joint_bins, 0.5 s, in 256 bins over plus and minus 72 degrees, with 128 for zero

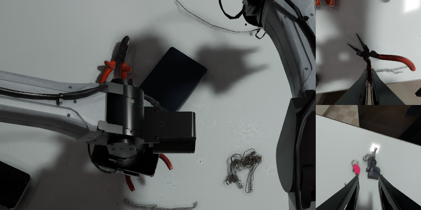R joints 29 129 110 -59 38 70, 471 -155 107, 45 -45 -77, -71 -70 0, 36. L joints -65 96 66 -61 0 -76, 118 39 72, -1 1 -100, 18 -98 -1, 8. Camera -40 -82 882, 32 14 -94, 40 -92 0

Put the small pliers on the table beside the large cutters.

128 128 128 128 128 128 95 153 114 112 130 127 177 0
